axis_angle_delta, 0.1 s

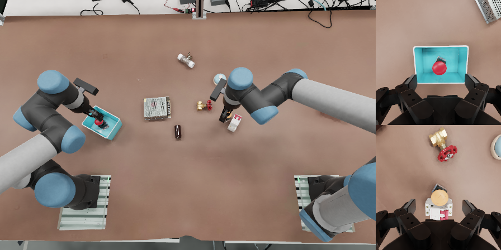R 343 -114 115, 0 0 -100, 86 -51 1, 85. L 313 471 158, 0 0 -100, -48 -88 -1, 85. Camera -28 33 1042, 31 3 -95, 1 -100 -3

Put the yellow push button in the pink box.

right position: 0.0 0.0 -1.1
left gripper: 8.5
